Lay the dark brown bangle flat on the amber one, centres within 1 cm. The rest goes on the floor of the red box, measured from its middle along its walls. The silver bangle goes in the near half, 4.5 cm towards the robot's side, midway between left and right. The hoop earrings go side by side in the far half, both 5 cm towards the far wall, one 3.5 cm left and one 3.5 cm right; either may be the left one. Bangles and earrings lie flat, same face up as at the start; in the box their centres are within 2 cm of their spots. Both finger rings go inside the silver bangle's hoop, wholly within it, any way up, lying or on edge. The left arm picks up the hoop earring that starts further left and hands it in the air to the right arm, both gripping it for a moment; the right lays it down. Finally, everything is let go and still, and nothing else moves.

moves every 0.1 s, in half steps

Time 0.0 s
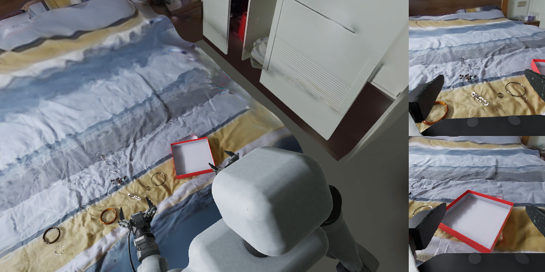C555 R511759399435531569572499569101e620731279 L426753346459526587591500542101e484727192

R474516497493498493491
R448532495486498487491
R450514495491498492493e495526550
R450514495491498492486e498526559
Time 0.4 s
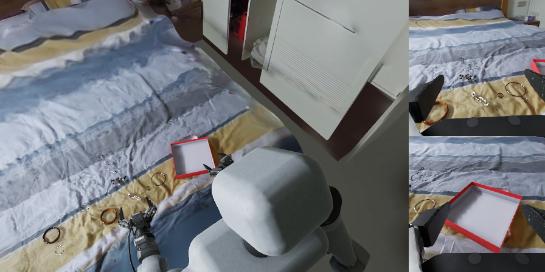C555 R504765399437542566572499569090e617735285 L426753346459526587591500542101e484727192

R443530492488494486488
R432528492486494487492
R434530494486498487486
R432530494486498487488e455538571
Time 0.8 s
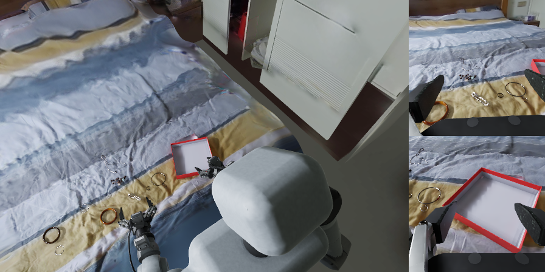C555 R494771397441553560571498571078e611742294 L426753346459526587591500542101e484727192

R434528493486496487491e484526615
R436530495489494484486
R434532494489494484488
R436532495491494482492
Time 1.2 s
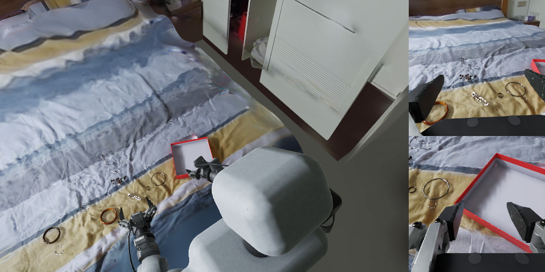C555 R482778396446566553570500572060e609744324 L426753346459526587591500542101e484727192

R434532494489494484486e451482650
R434534494489494484488e436480633
R440530504491496484492
R437532499489496484486
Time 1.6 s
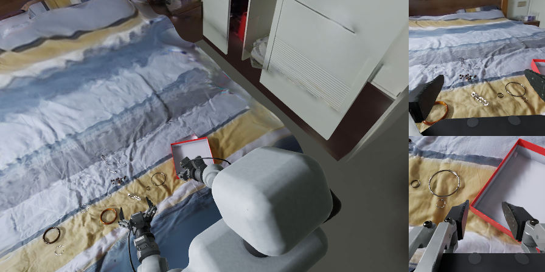C555 R468787394454577543568500574045e596741350 L426753346459526587591500542101e484727192

R438532497489496484488e416476583
R443526502490496486491e424474574
R463516504495498491500
R471514503495500493489
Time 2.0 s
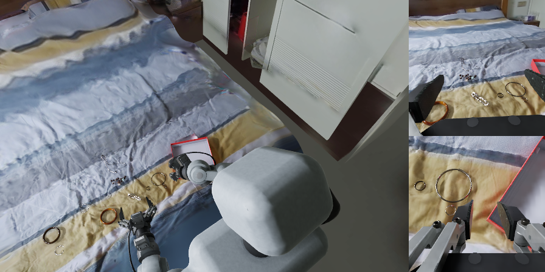C555 R459791394459583538566499575035e584738361 L426753346459526587591500542101e484727192

R472520495494498491489e458482533
R472514499495498493492e459474539
R479510504497500493500
R484510501
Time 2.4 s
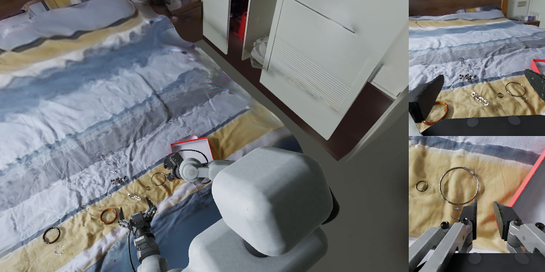C555 R454794393464587533566499575024e576734367 L426753346459526587591500542101e484727192

R482508497496498497500e476476530
R486508498497498495500e479466541
R488504508
R489508504499500496500
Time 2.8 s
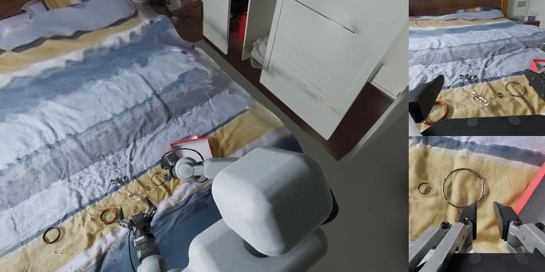C555 R452796392465589531565499576024e572731372 L426753346459526587591500542101e484727192

R490508498e483474527
R494502501e489474527
R501498508
hold
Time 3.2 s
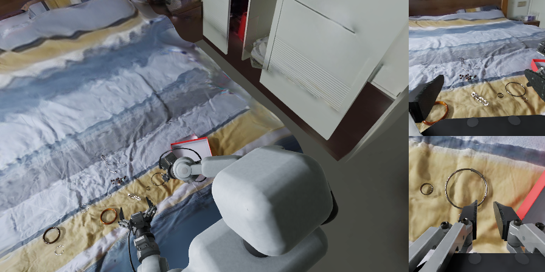C555 R450796392466589530565499576024e569728375 L426753346459526587591500542101e484727192

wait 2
R489508516
R479514527
R482510521e479472525
R488516512e483466529
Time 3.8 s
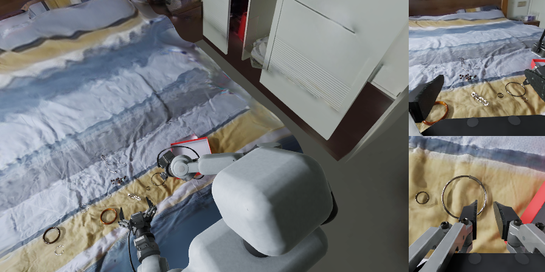C555 R447798395466589530565500576024e567725377 L426753346459526587591500542101e484727192

R491518517
R495522515
R492518509e485478516
R492510501e486472522
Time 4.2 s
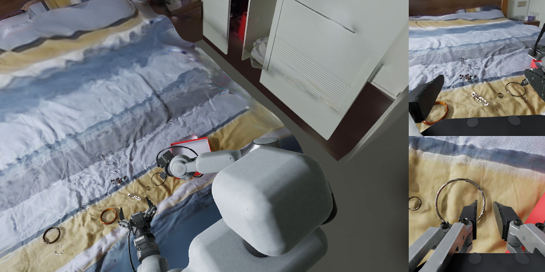C555 R446802398466589530565499576024e564721380 L426753346459526587591500542101e484727192

R497508504
R500512502
R500514500
R499510496e492482513
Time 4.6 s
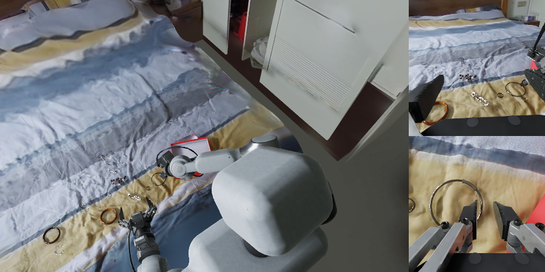C555 R446804398466589530566499575024e563719382 L426753346459526587591500542101e484727192

R497510493e489478516
R498506502
R502506502500500500476
R500504498500500500476
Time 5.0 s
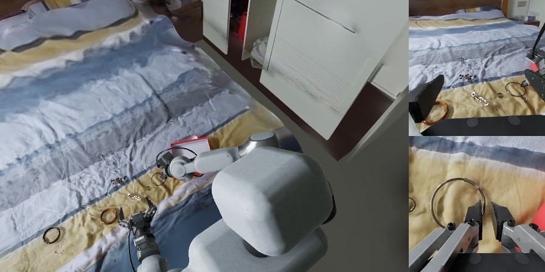C555 R446805398466589530565499576015e562717383 L426753346459526587591500542101e484727192

R502504498500500500486
hold
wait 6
R500496498 L473512491494496497495
R500492498 L446522482489492494495
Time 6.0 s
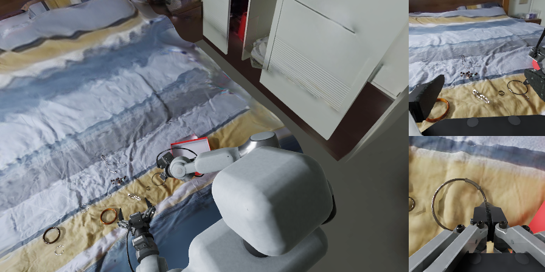C555 R446805398466589530565499576002e562717384 L423755345458529586590499544098e483727193

R500492500 L448516485490492498500
R498482502e494480513 L448516485490492498491
R495474503e493472517 L441524479489492494492
R493468507 L433522478489492494494
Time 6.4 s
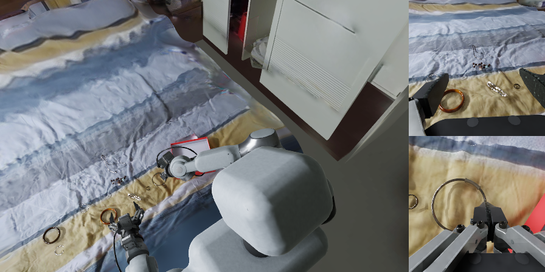C555 R447803397466589530565499576002e563714385 L413759341455537581587499549090e480729194

R497460506 L433522478489490496492
R501452506 L431524478487490496493
R499448508 L434524480489490494495
R510456512e517468521 L432522480489490494491
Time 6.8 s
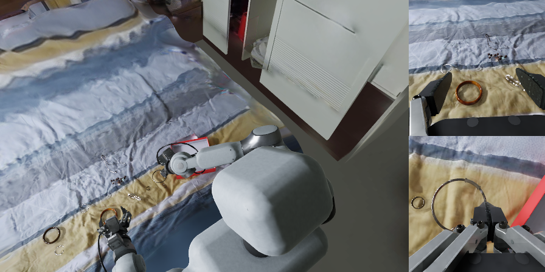C555 R448796398467589530565499576002e565711388 L400764337452546575584500554082e475731197

R525464517e528464523 L431524478487490492492e452500510
R531468522 L433520478489490494494e444492506
R533478518502498500498 L433522478489492496491
R538484517 L433528478489490492493
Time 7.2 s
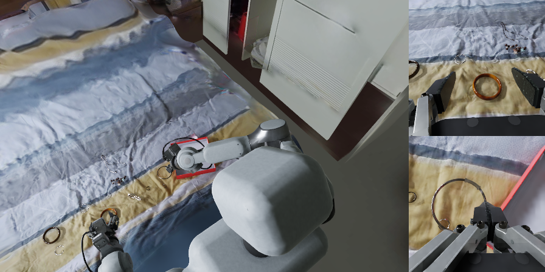C555 R455792401467589530565499576002e571706391 L390769333451554568581500559074e467730199

R539488519 L433522478489490494495
R537490519e538472513 L433522478489490494491e432480504
R538492517500496502498e540468513 L429524477489490492492e420470502
R539492521 L435526478487492494494
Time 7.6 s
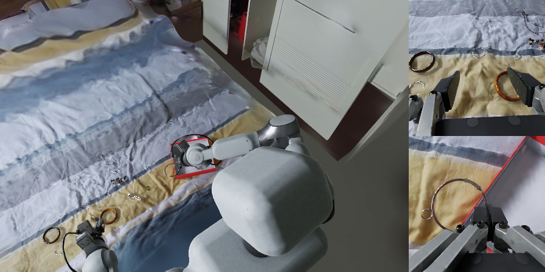C555 R465792405466589529564499577002e580701392 L375774328450563559576500565063e455728201

R541492523 L439528479487492492492
R539492519 L434528480490490490493e439478514
R537492519 L435524478491490492495e434466509
R537492519 L433526476489492492491
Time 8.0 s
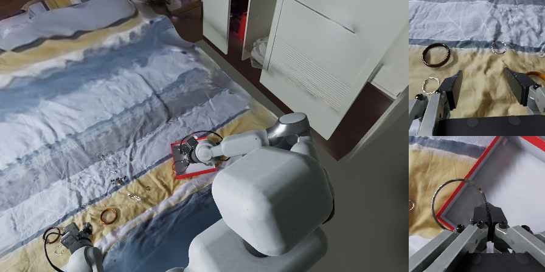C555 R473792409466589529564499577002e588699392 L364778325450569553572500569056e445724204

R539494519e536470502 L437530477488492490492
R539494519e534468504 L435524478489490492494e444472521
R539492521502498500498 L435524478489490492491e436458517
R539492521 L433528476490490490493
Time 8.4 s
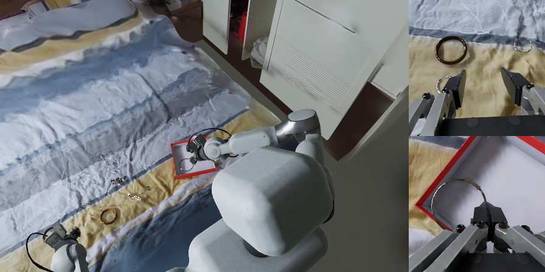C555 R483792412466589529564499577002e597694392 L351784320453577543568499574045e433718209

R541494521 L435526476490490490495
R537492519 L437528477490490490491e440454528
R534492516 L435526474490492490492e440450530
R529492517 L437524475489492492494
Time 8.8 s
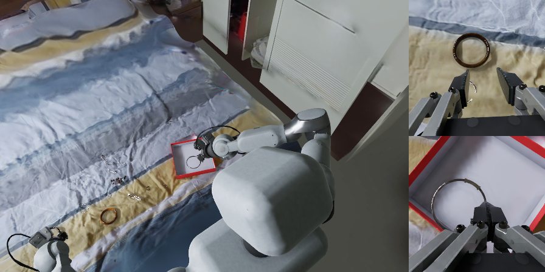C555 R491792416466589529564499577002e603691391 L339790316457583536563499578036e423711214

R516494511 L458516483493494495500
R503494507e501482504 L470514489495496495493
R496492501e495482507 L471514489495496495493e472472519
R493490503 L470512487494496497495
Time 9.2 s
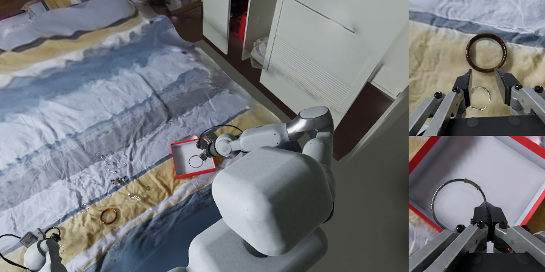C555 R493792416466589529564499577002e605688391 L333792314459586531560500580030e418707219

R491492503 L473508489496496497500
R491494503 L481508491
R493494503 L485508493498498498500e481478513
R493494503 L485508491496498497500e479474513
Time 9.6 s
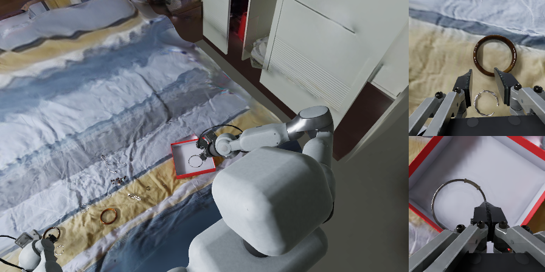C555 R493791417466589529563499577002e605688391 L329794313460587530559499581029e415704221

R496496501e493486507 L481506491496498497500
R496498501e493484507 L483506493
L489506496498498498500
L496504497e487480506
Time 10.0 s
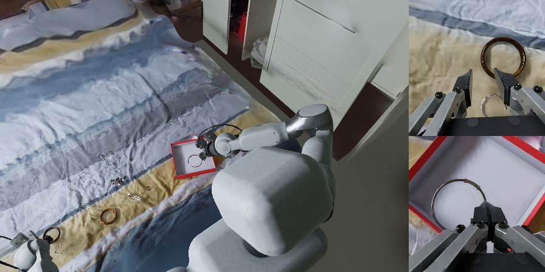C555 R492791417465589530563499577002e604686392 L327795312462588528558499582029e413703223

Le489480502
L495500493
hold
hold
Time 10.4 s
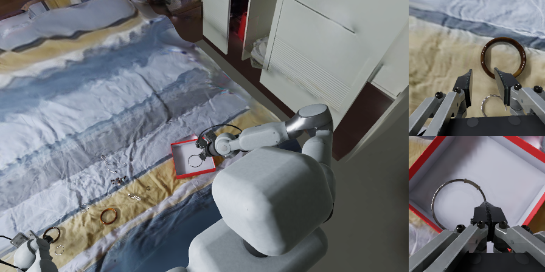C555 R492791417466589530563499577002e604686392 L326795312461588528558500582029e412701223

hold
hold
R498520502
R496538501
R500534500
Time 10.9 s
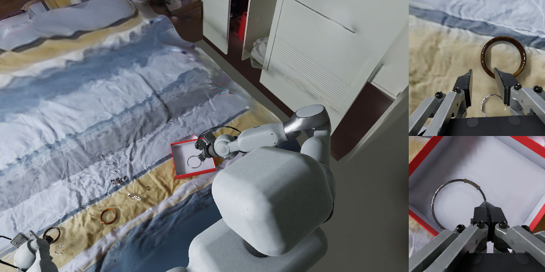C555 R491795417465589530563499577002e602688392 L327795312462588528558500582029e412701223

R502530500
R500526502
R502530498
R502526500
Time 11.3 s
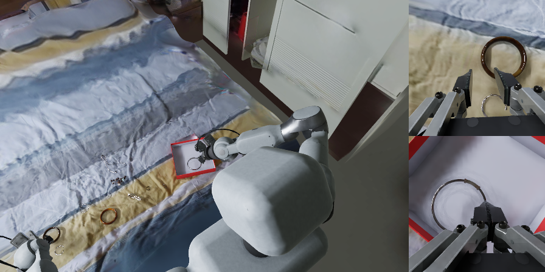C555 R491800417465589530563499577002e600690392 L326795312461588528558500582029e412701223

R502518500
R502514498
R502514498
R502516498
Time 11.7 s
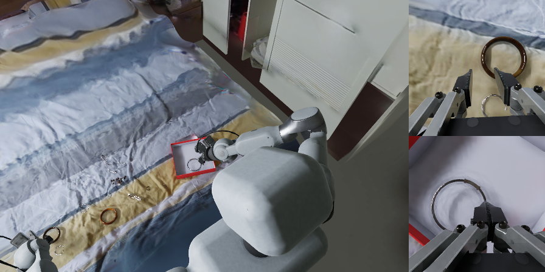C555 R491802417465589530563499577002e599691392 L326795312461588528558500582029e412701223

R504516501
R502514500
R502510498500498500523
R502506498500498500523
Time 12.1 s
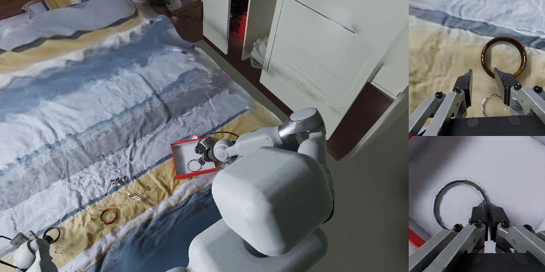C555 R491804417465589529563499578006e599692392 L326795312461588528558500582029e412701223

R504504499500500500518
R504502501500500498505
R504502501
R504502501
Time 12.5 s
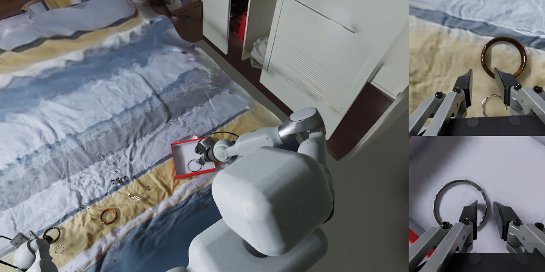C555 R491804417465589529563499578023e599692392 L326795312461588528558500582029e412701224

hold
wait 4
R502496500 L481512515
R502492500 L462526532
R500480500 L475530524
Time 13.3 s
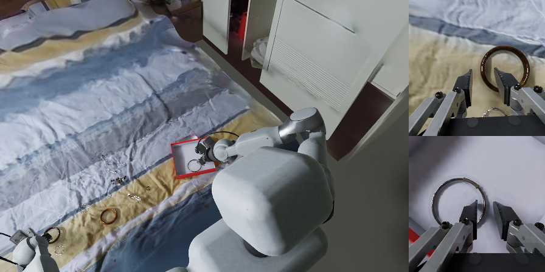C555 R492804417466590529563498578024e599691392 L323798316461588528558499581029e411703229

R496466499 L491524505e488492522
R489442496 L497518495e488480508
R483426491 L499514496
R479434492 L500508498
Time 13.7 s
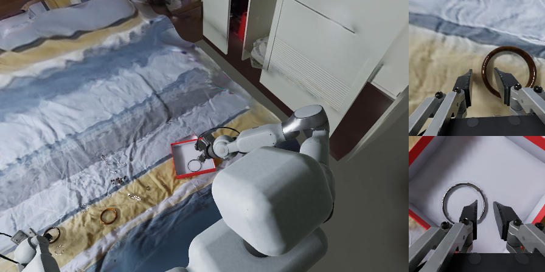C555 R492796416467590529563498578024e601688393 L322801316461588528558499582029e410702231

R464452475498500502500 L502506500498500500471
R452466459 L502506500498500500471e491484505
R443468455498496500500 L506504503500500500481e489480504
R443480455496498499500 L503504496498502500494
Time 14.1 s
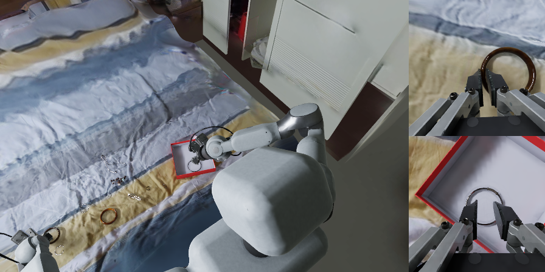C555 R484789409469591527563498578024e595688394 L321801316461588528557500582007e409700232

R441486455496500499500 L502504498498502500494
R443492453498498500500 L504502501500500500494
R445494456498500498500 L504502501
R443496453496500497500 L502502500e489478502
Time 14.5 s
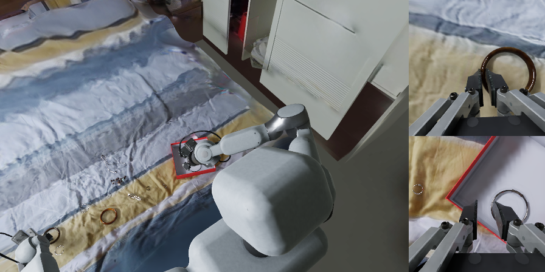C555 R474789400472593525563498578024e584691396 L321801316461588528557500582007e408700232

R441494453496500499500 L502502500e489476506
R447500456496500499495
R443504453496500497495
R449506456
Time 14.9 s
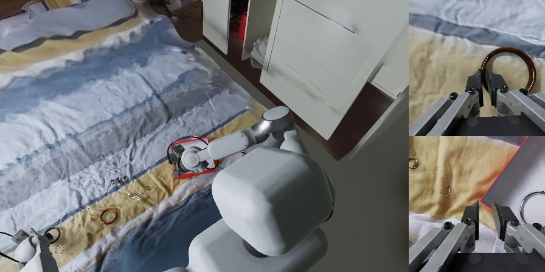C555 R466789392474594523563498578020e573694396 L321801316461588528558500582007e407697232

R446514458496500499500
R454522459494500497500 Le491480505
R456520464 Le489478506
R471512479 L501502496
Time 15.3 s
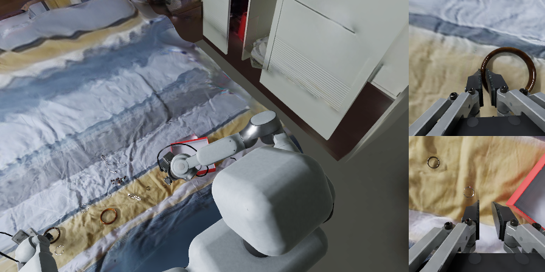C555 R457793384476595521563499578019e561697394 L321801316461588528558500582007e406695233

R477514482498502500500
R478516484
R479514482
R484512487
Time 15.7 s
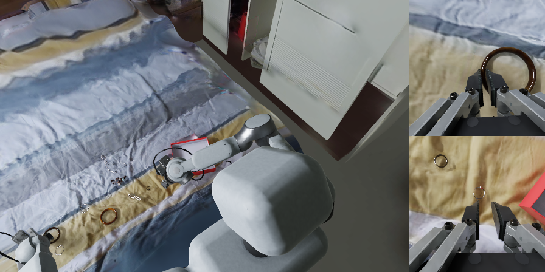C555 R453797380477595520563499577019e556700392 L321801316461588528558500582007e406694233

R486508489498500500500 Le493484505
R486506489 Le493482507
R487506492
R486506487
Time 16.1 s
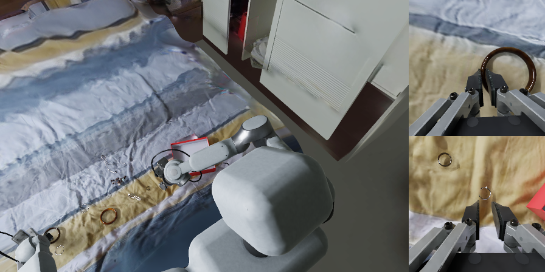C555 R451798379478596519563499577019e554701391 L321801316461588528558500582007e405693234

R486506487
R489504492
R494500497
R494498499
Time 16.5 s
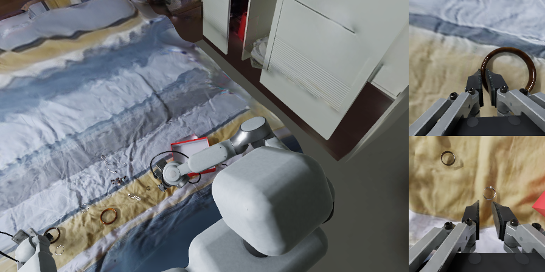C555 R450800378478596519563499577019e553702390 L321801316461588528558500581007e405693234

R494496497
R494496497
R494496497
R496498497
R496498497
hold
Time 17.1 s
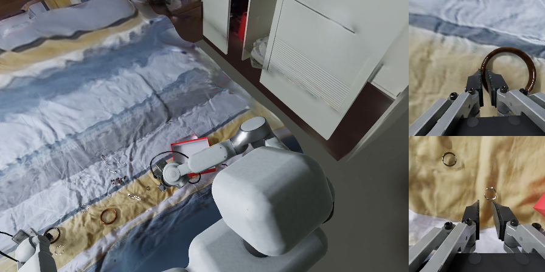C555 R450799378477595519563499577019e553702390 L321801316461588528558500581007e405693234

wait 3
L500498498
L500492498
L500480500
L498466502
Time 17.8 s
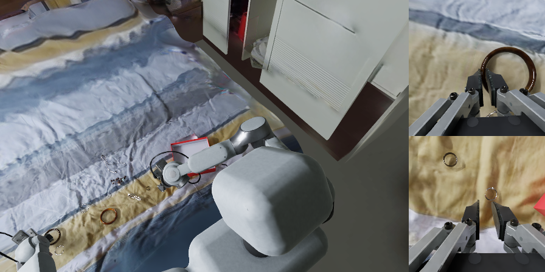C555 R450799377477595519563500577019e553702390 L322801315462589526558501581007e405692233

L520448516
L545436524
L567454536
L573478535e500476480
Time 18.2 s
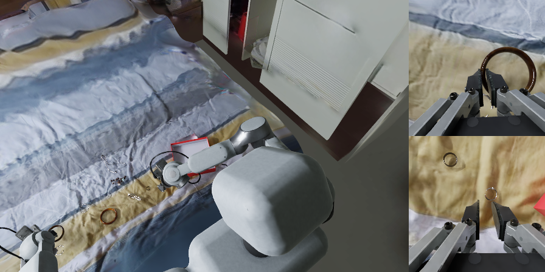C555 R450799377477595519563500577019e553702390 L332793317461588526557501582007e406687227

L572490531e500482488
L568490526
L568488528
L569494524502498498494
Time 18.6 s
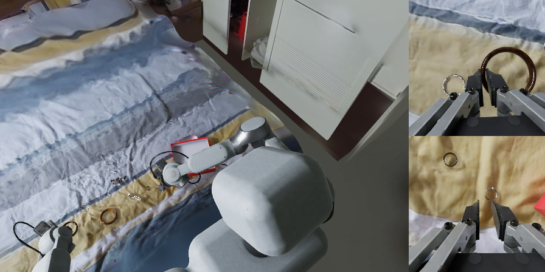C555 R450799377477595519563500577019e553702390 L346792320461588526557501582007e406685224

L569494524
L571492525
L569492524
L569494524
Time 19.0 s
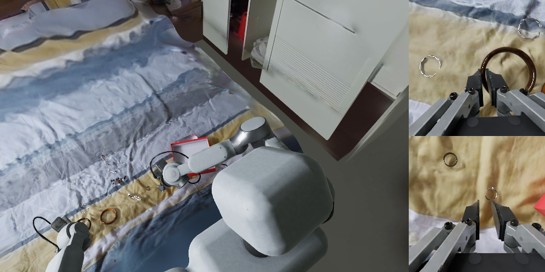C555 R450799377477595519563500577019e553702390 L358792323461588526557501582007e406685224

L571494525
L573496525
L573496525
L569496524
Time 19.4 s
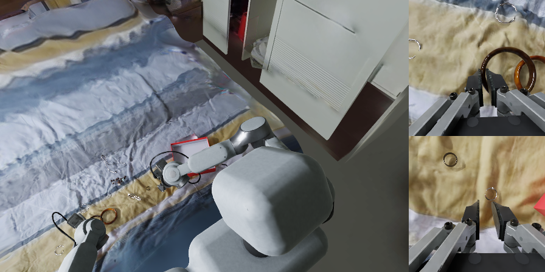C555 R450799377477595519563500577019e553702390 L372792327461588526557501582007e406687225

L565496524
L544496516504498499494
L534494512
L530494511e503516505
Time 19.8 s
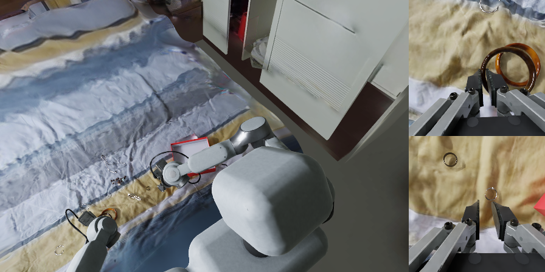C555 R450799377477595519563500577019e553702390 L380792329461588526557501582007e406689226

L532496514e503518505
L524494514
L516492511
L514492513
